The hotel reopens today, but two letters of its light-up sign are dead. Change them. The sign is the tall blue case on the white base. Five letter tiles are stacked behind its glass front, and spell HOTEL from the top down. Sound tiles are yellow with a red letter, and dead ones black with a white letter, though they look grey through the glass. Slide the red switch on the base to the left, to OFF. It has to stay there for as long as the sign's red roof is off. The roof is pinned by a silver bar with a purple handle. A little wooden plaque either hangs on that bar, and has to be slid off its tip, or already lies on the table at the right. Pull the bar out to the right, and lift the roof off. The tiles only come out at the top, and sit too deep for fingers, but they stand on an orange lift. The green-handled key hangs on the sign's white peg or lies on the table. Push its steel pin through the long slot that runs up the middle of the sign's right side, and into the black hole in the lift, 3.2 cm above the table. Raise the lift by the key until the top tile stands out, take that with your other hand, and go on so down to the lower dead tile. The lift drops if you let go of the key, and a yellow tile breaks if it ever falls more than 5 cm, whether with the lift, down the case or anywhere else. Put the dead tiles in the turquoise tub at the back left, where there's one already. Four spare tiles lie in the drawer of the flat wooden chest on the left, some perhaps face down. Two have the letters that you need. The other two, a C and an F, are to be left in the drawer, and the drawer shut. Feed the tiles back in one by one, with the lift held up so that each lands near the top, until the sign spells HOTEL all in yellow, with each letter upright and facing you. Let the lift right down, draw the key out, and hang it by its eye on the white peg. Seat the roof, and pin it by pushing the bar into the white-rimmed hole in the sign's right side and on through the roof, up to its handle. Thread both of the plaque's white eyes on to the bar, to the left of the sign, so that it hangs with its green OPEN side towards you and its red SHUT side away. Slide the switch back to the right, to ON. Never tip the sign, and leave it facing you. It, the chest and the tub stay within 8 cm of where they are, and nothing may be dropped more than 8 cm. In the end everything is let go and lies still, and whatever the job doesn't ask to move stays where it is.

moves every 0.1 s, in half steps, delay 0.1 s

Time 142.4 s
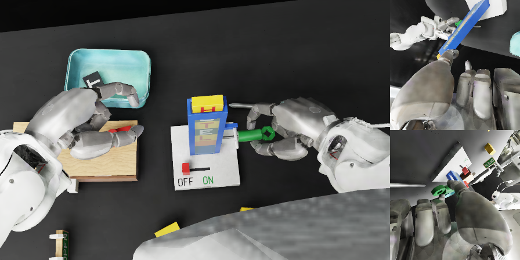C572 R527699313439579494511500401016e616610271 L480659309575564516479500598032e404603217

L577432503501512506500
L583440504499514506500
L560462502499510504500
L536482502500506502500
L528490501
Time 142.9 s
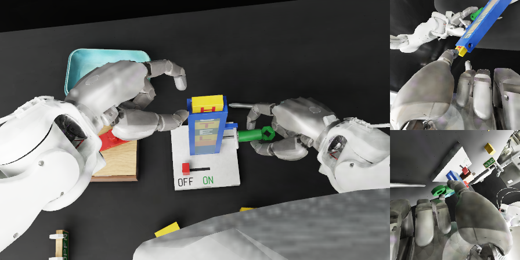C572 R527699313439579494511500401016e616610271 L496647310573567509489500599032e406601224

L528488501500504502500
L518492501
L516506503
L518518501
L516522501
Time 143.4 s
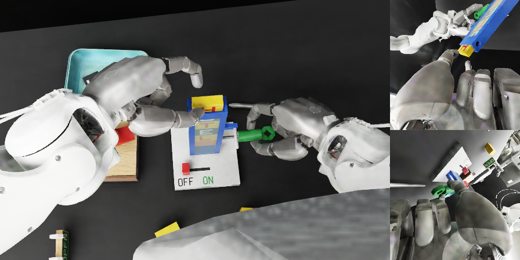C572 R527699313439579494511500401016e616610271 L502647310573568507490500600032e408602228

L512522500
L510520500
L504510501500500500476
L502502500500500500476
L500500500500500500492
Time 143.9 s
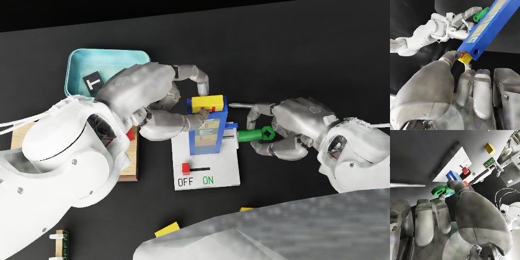C572 R527699313439579494511500401016e616610271 L503650310573568507490500600013e409604229

hold
hold
hold
L500482500
L500464500
L500454500
